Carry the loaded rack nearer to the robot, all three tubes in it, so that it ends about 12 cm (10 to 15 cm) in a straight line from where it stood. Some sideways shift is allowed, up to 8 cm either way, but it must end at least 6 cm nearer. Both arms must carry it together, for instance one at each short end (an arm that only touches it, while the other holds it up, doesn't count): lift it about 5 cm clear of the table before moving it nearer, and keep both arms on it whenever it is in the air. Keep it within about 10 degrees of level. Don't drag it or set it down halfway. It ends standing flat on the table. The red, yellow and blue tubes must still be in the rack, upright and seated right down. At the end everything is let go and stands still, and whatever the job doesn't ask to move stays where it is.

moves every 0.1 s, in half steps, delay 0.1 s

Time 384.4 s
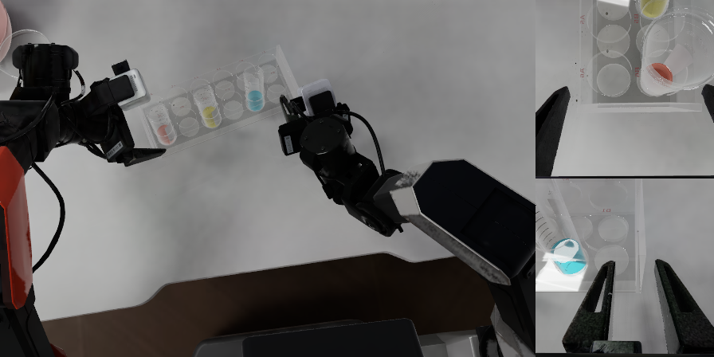C575 R505723346465541584592501539029 L452720332565571527538500407095

R500502514 L506512501
R503502509500502500471 L502508498498500502466
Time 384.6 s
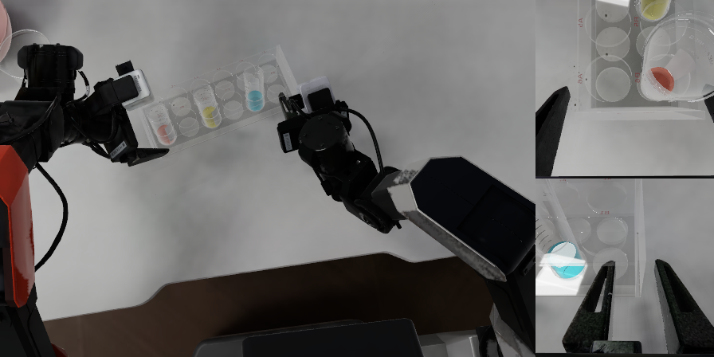C575 R505723347465541584592501539029 L453721333565571527538500407095

R503498505500502500471 L500506500500498500466
R503498505500500500485 L498504500500498500480
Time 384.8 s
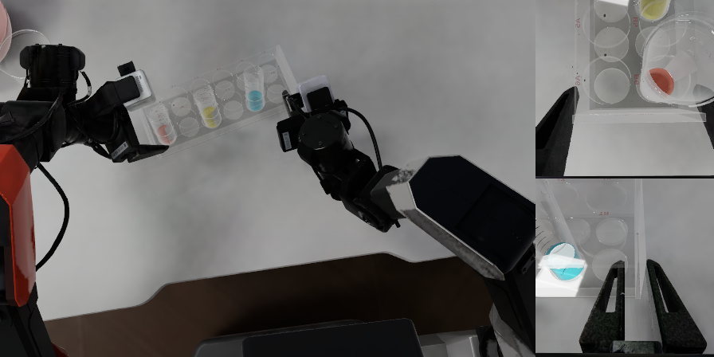C575 R505724348465541584592500538010 L454722333565571527538500407080

L498504498498500500484
L498504500498500500484
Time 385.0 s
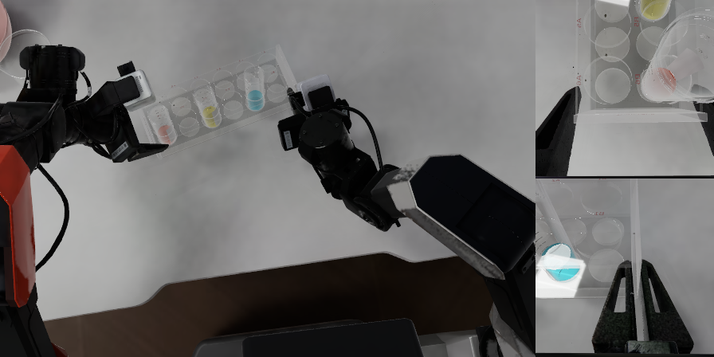C575 R505724348466541584593500538004 L454722333565571527538500407079

L498504500498498502483
L498504500
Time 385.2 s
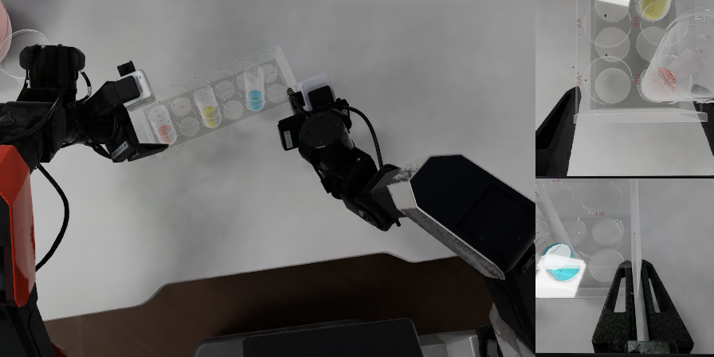C575 R505724348465541584593500538004 L454722333565571527538500407079

hold
hold
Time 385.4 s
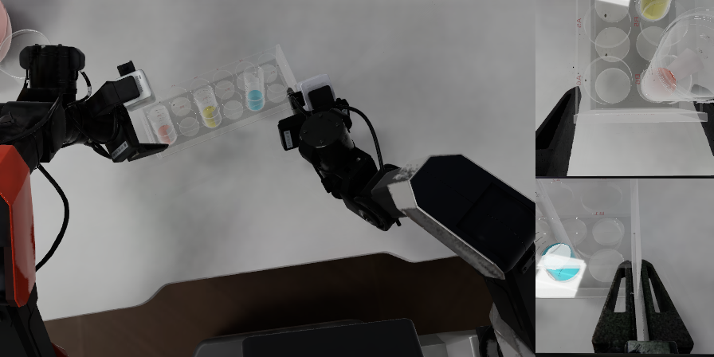C575 R505724348465541584592500538004 L454722333565571527538500407079

hold
R498484500 L500488500
R500470500 L500474500
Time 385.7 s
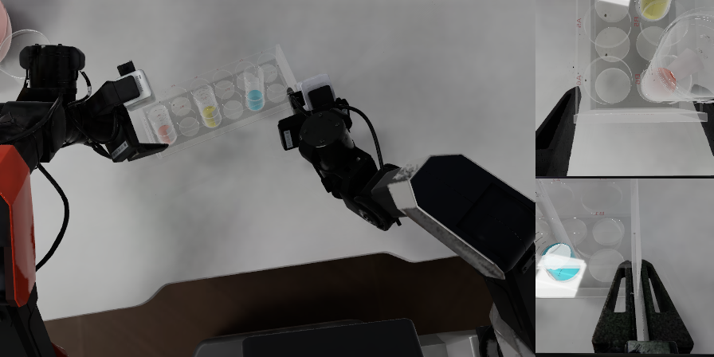C575 R505724348465541584592500538004 L453722333565571527538500408079

R502446500 L500450500
R502424502 L502428502
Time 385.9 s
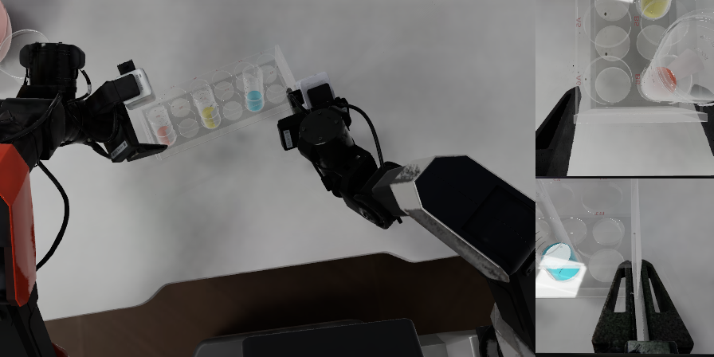C575 R505723348465544583592500539004 L453720332564572525538497408079

R499420504508502503496 L501422506509500497490
R499426504508502503496 L501428506509500497490
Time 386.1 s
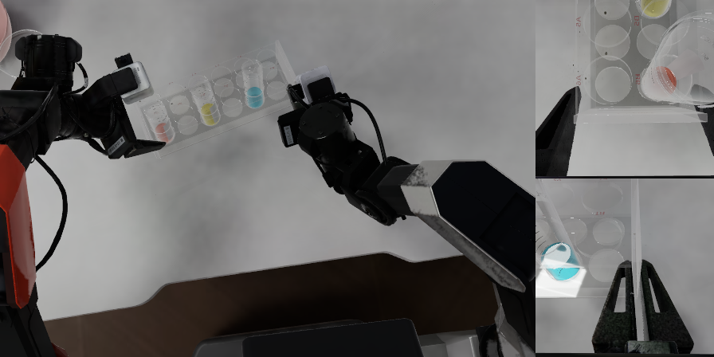C575 R505717347465544583592500539004 L453715332564573524538497408079

R499452504506502503496 L501452504508500499490
R499470504506502503496 L501470504506500499490
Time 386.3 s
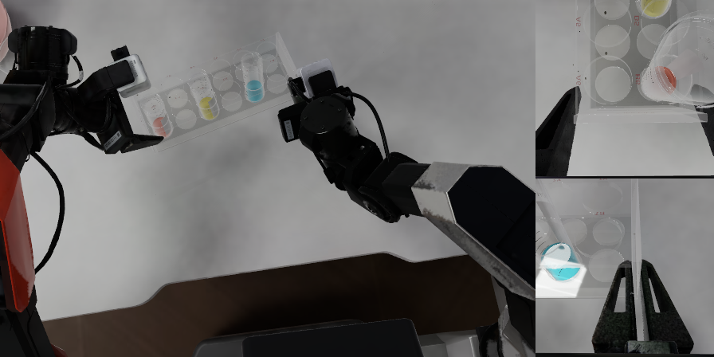C575 R505712348465543583592499539004 L453711332564573525538497408079

R499484504 L502482502507500497490
R501486504 L501484504507502497490
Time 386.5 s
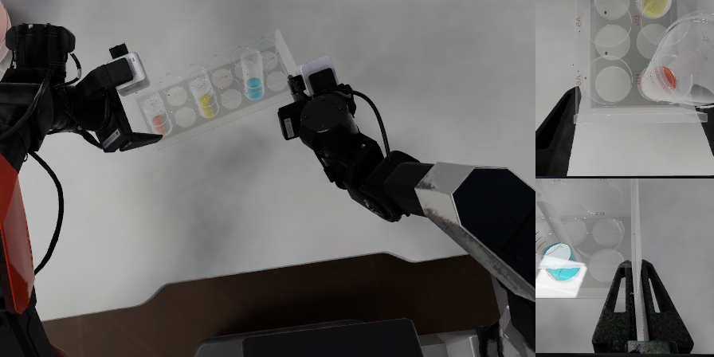C575 R505711348465543583592499539004 L453710332564573525539498408079

R502486502 L501484504
R502486502 L501484504
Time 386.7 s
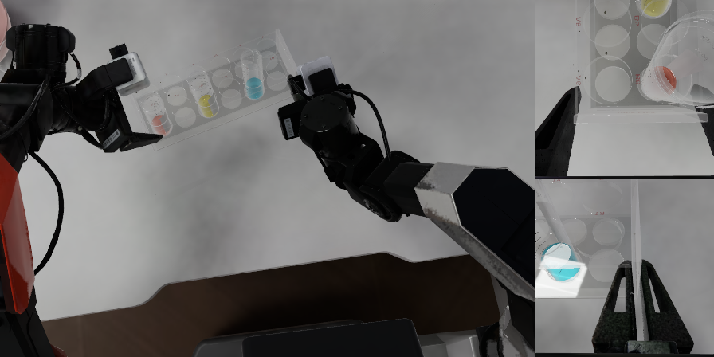C575 R505711348465543584592499539004 L453710332564572525539498408079

R502488502 L502488502
R502492502 L502490500
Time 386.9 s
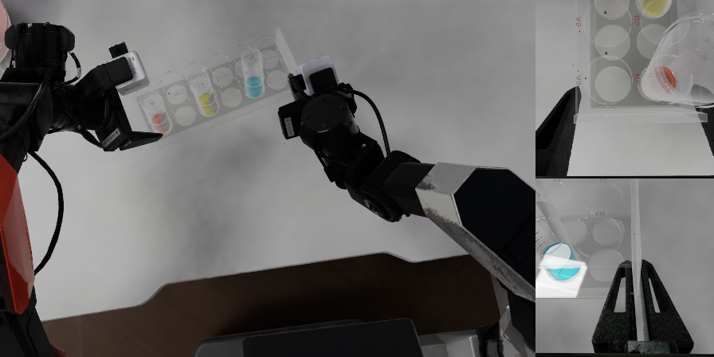C575 R505710348466542584592499538004 L453709332564572526538499408079

R500494502 L502492500
L500496500
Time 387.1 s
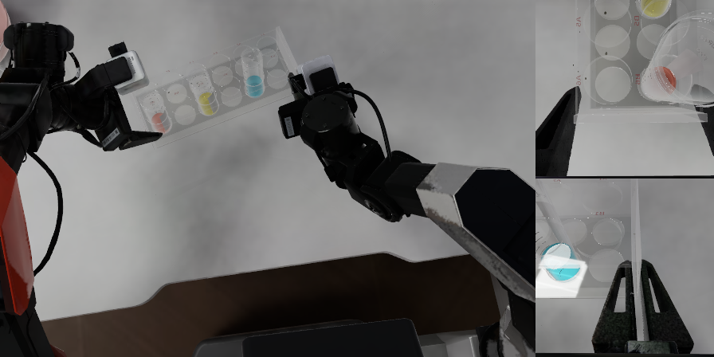C575 R505710348466542584592499538004 L453709333564572526538499408079

L500498500
hold
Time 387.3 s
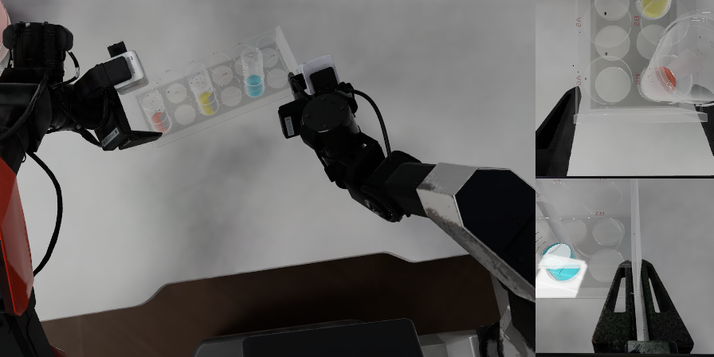C575 R505710348465541584592499538004 L453708333565572526538499408079

hold
R503500480 L503500480
R506500463 L507498461
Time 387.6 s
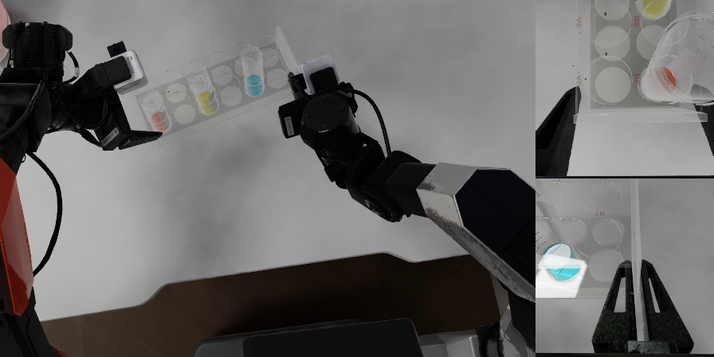C575 R505710348466541584592499538004 L454708332565571527538500408079

R510500439 L508498437
R512498429 L512496425
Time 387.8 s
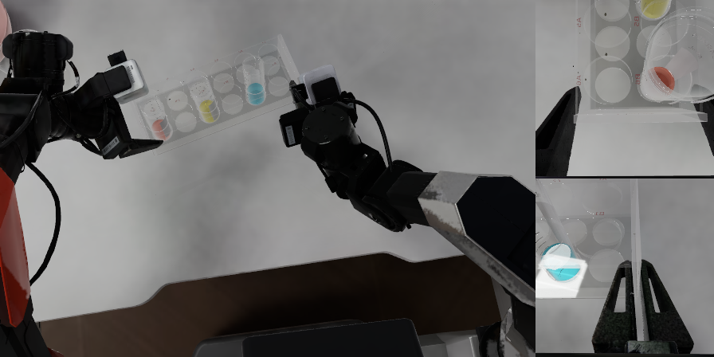C575 R506710343466541585593499538004 L454709328566571526538500407079

R511498431 L512494427
R510498429 L510492427
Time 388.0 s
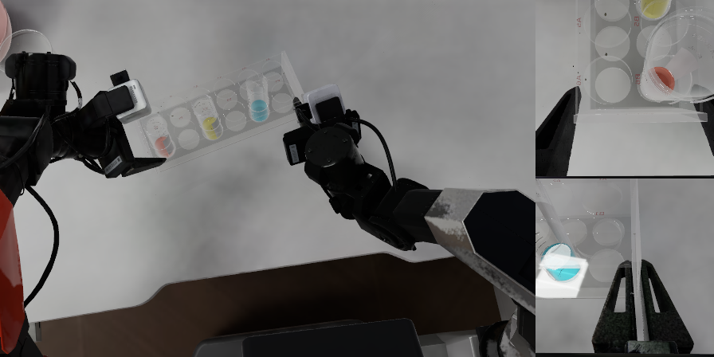C575 R507710337466542585593499537004 L455709322566571526538499407079

R510498427 L511494423
R509500433 L510496429
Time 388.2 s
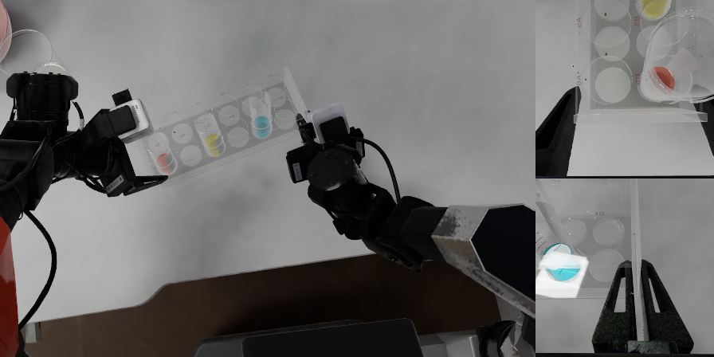C575 R508710332466541585593499537004 L456708317566571526537500407079

R507514444 L510510439
R508528451 L509524447
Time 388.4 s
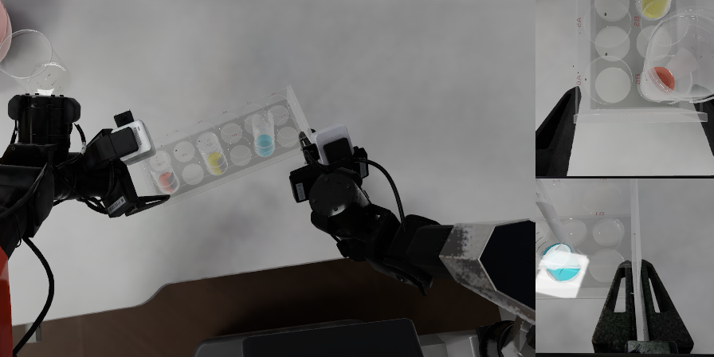C575 R509710324466541585593499537004 L457709309566571527538500407079

R505524468 L506520466
R502530486 L501526484
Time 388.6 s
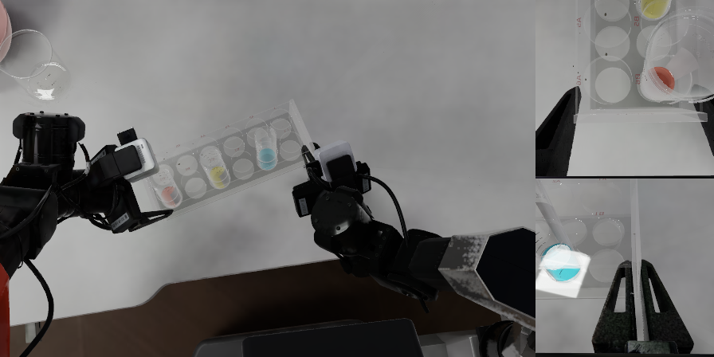C575 R510712320466541585593499538004 L458710305566571527538500407079

R499536496 L501536494
R501544494 L501544492
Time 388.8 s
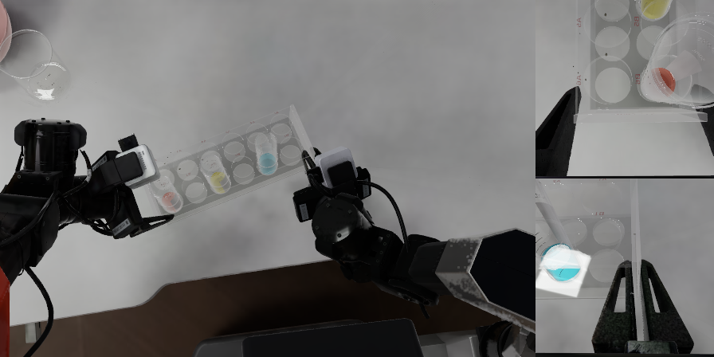C575 R510714319465540585593500538004 L458712304566570528538501408079

R501542494 L501540494
R503530496 L501528496
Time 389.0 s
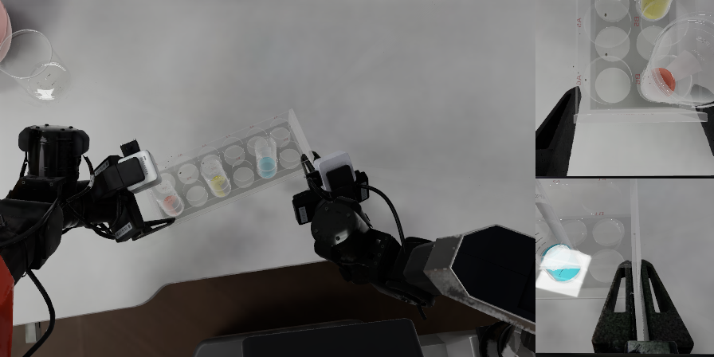C575 R510717319465540585593500538004 L458715303565570528538501408079

R502524498 L501524496
R502524498 L501524496
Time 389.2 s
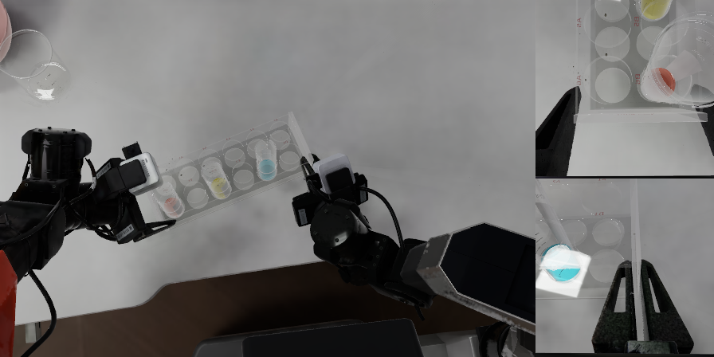C575 R510719319465540585593500538004 L458717303565570528538501408079

R502526498 L500526498
R502526498 L500526498
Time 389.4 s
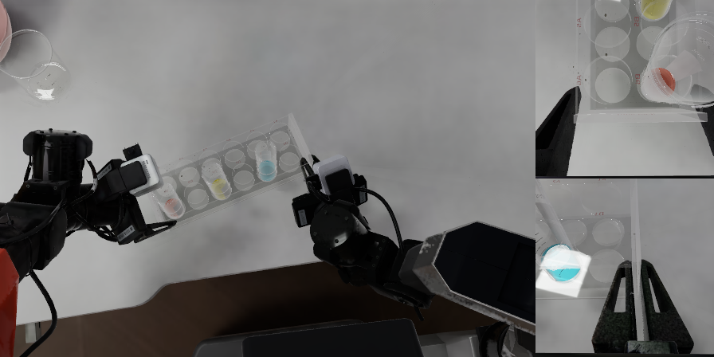C575 R510720318465540585593500538004 L458718303565570528538501408079

R502526498 L500526498
R502524498 L501524496
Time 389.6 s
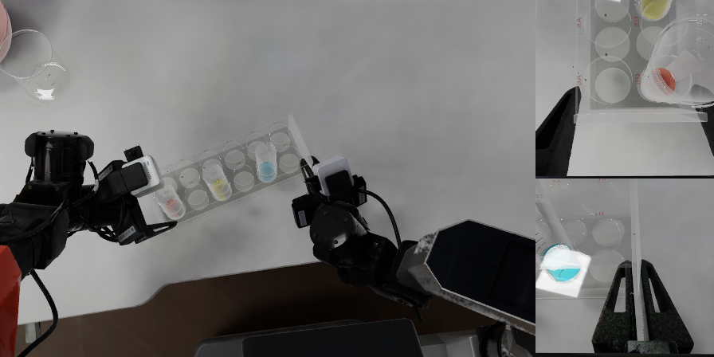C575 R510722319465540585593500538004 L458720303565570528538501408079

R502516498 L501518496
R502512498 L501512496
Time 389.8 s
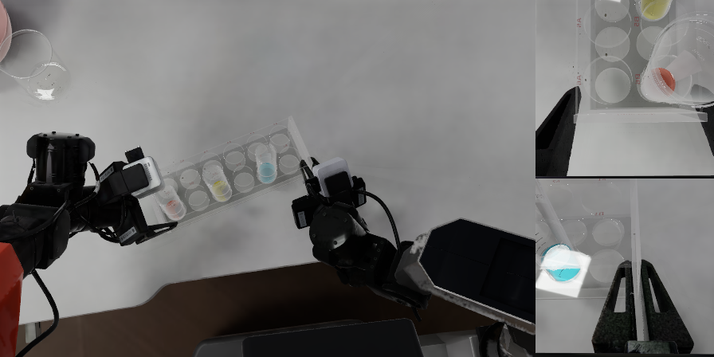C575 R510723318465540585593500538004 L458721303565570528538501408079

R502510498 L500510498
R502510498 L500510498
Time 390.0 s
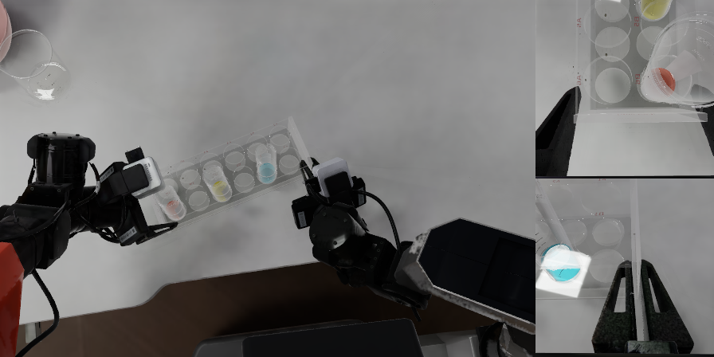C575 R510723318465540585593500538004 L458722303565570528538501408079

R501508496 L500510498
R501508496 L501508496
R502508498 L500506498
R502508498 L500506498
R502506498 L500506498
R502504498 L500504498
L500504498
L500504498
L500504498
L500504498
L500504498
L500504498
L498504498
L498504498
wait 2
R500500500500500500525 L500504498498500502517
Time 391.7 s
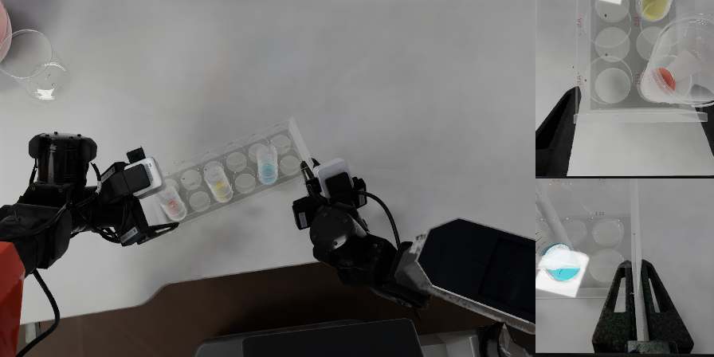C575 R510724318465540585593500538004 L459722303565570527538501408079

R500500500500500500525 L500504498498500502517
R500500500500500500517 L498500500500498500513
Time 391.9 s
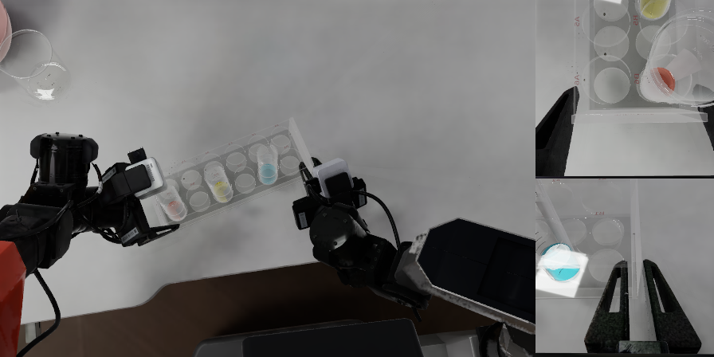C575 R510724318466541585593500538011 L459722303565571527538500408082

L497494506
L497492506
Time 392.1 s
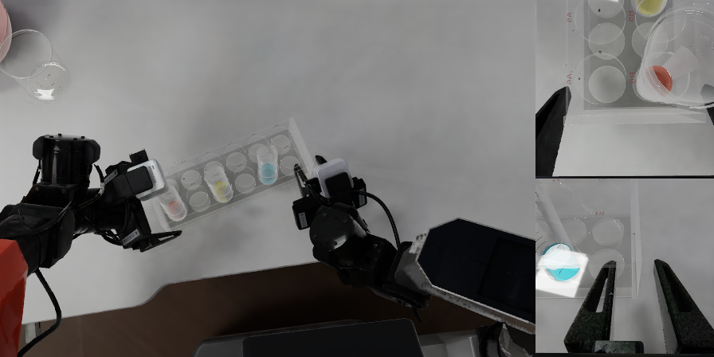C575 R510724318466541585593500538027 L459723302565572526538499407094

L497494504
L497496504
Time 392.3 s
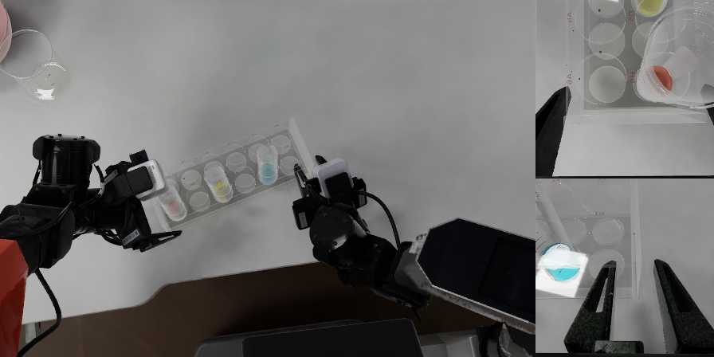C575 R510724318466541585593500538027 L459723302565572526538499407094

R507492483 L484480497
R514482466 L471468491
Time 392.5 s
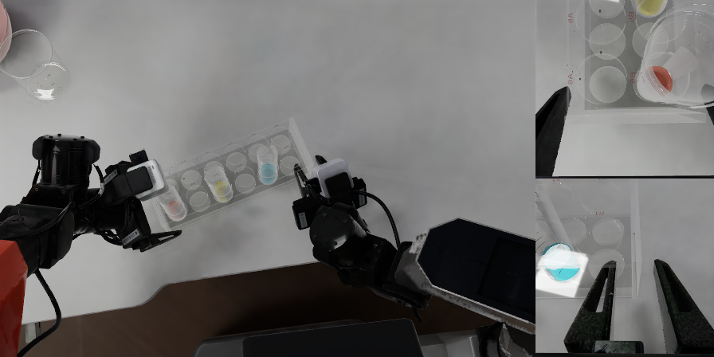C575 R511724318466541585593500537027 L458723302565572526538499407094

R517468448 L459452489
R520456440 L453446488
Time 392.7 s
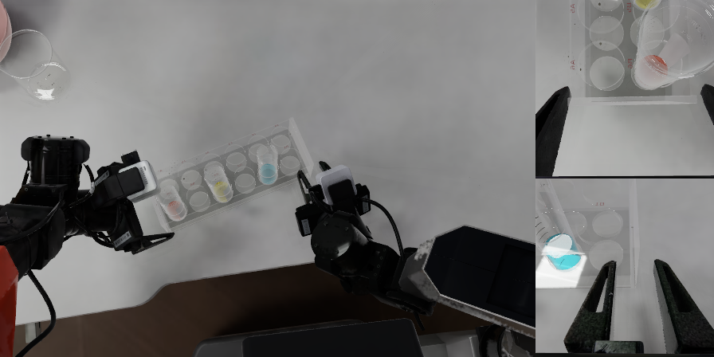C575 R512722315467541585593499537027 L456720300565572525537499407094

R513460456 L464458494
R506470477 L480474501
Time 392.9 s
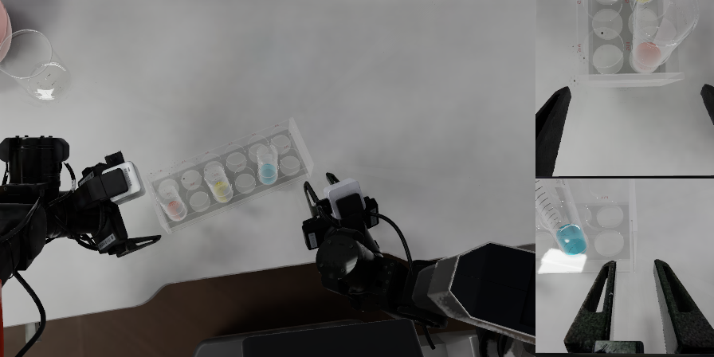C575 R514719309466541585593499537027 L452716299565572525538499407094

R502478490 L490488498
R501482492 L492490499
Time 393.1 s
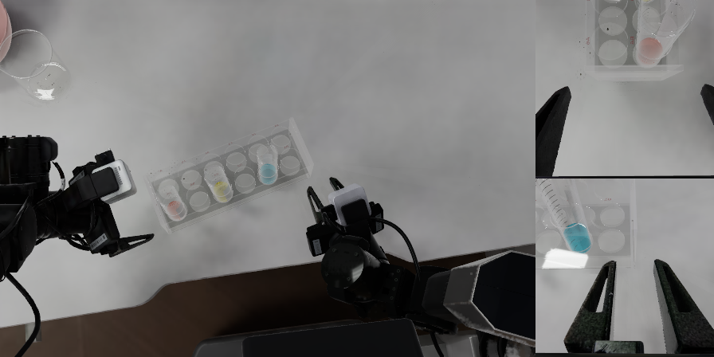C575 R515717308466541585593499538027 L450714299565572527539499408094

R499478492 L492492499
R501480492 L494492499
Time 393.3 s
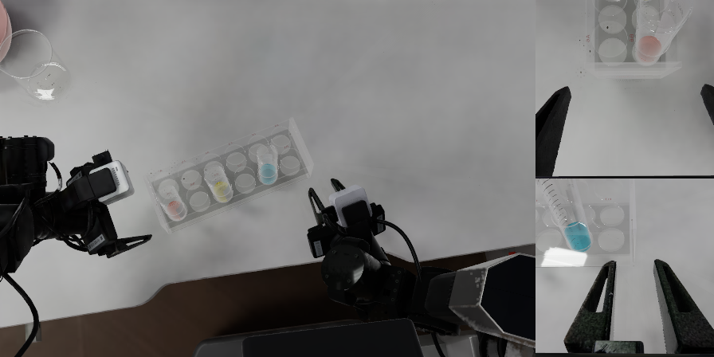C575 R515716307466541585593498538027 L450713299565572527539500408094

R501482492 L494492499
R499486494 L496494499
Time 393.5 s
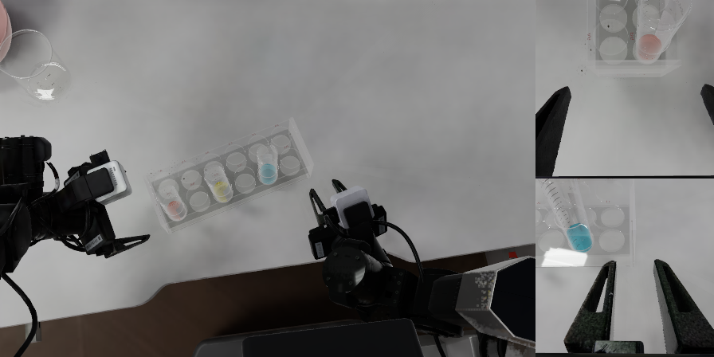C575 R516714306466541585593499538027 L449713299565572527539499408094

R499490496 L498496502
R498494498
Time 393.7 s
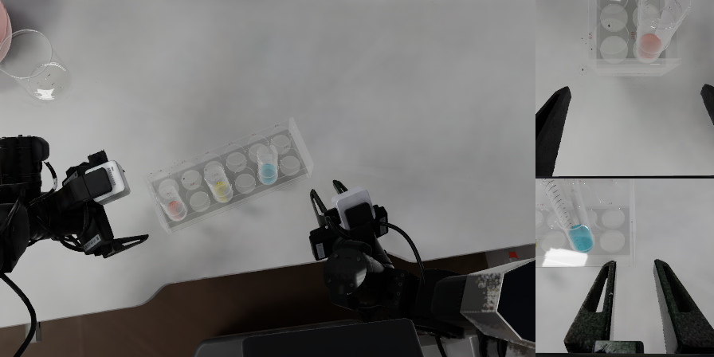C575 R516714306466541585593499538027 L449712299565572527539500408094

R498494500
R498496500
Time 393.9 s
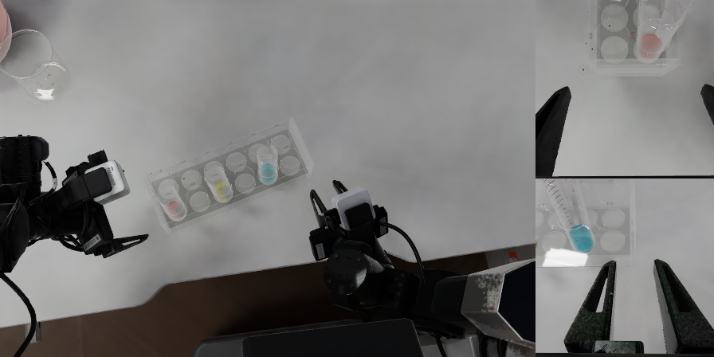C575 R516714306466541585593499538027 L449712299565571527539500408094

R498496500
R498496498
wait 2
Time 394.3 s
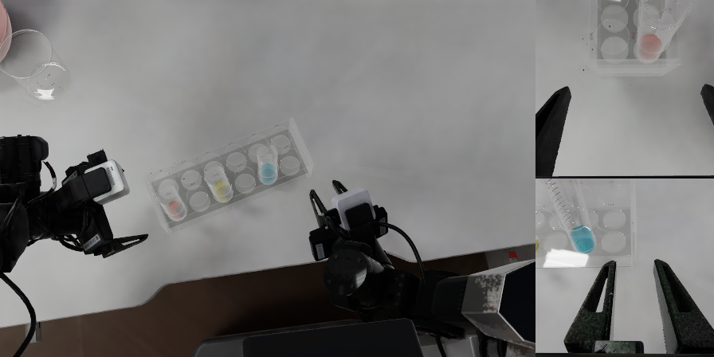C575 R515713306466541585593499538027 L449712299565571527539500408094

hold
hold
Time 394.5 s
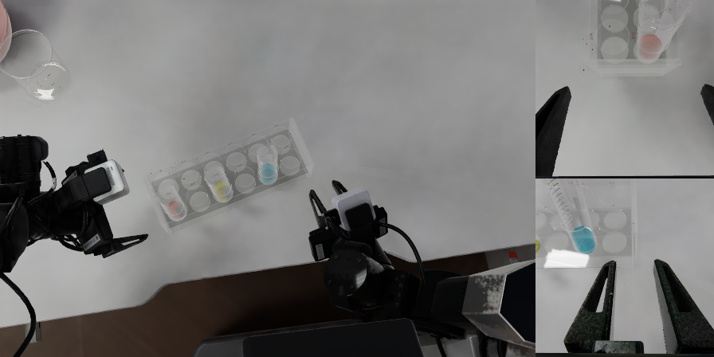C575 R515713306466541585593499538027 L449712299565571527539500408094

hold
hold
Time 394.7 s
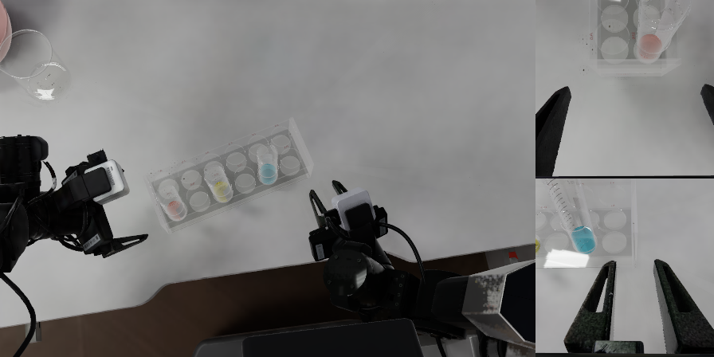C575 R515713306466541585593499538027 L449712299565571527539500408094

hold
hold
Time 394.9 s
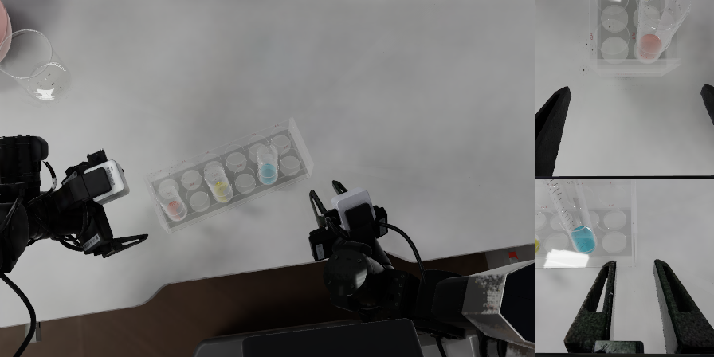C575 R515713306466541585593499538027 L449712299565571527539500408094

hold
hold
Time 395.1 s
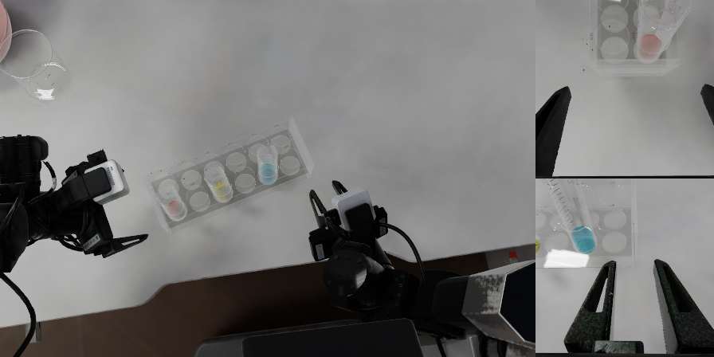C575 R515713306466541585593499538027 L449712299565571527539500408094

hold
hold
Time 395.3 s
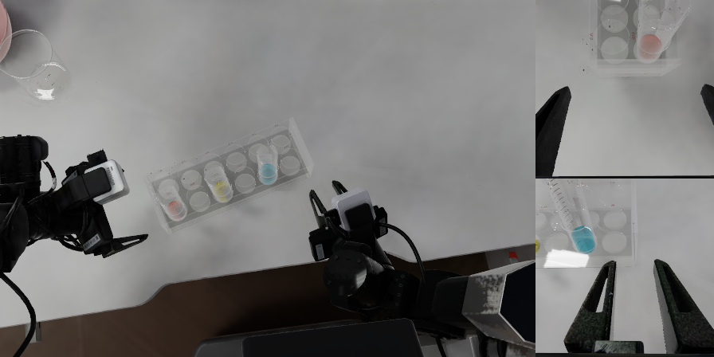C575 R515713306466541585593499538027 L449712299565571527539500408094

hold
hold
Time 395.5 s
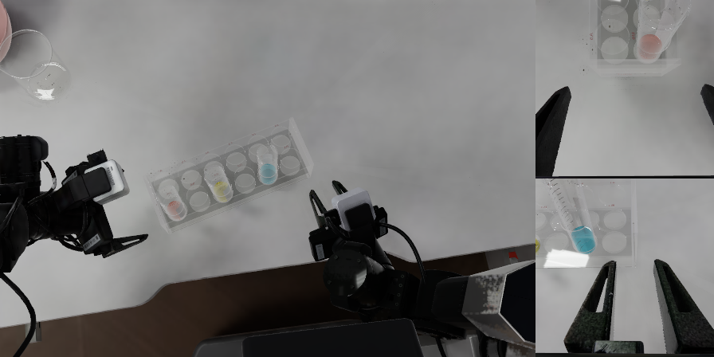C575 R515713306466541585593499538027 L449712299565571527539500408094

done
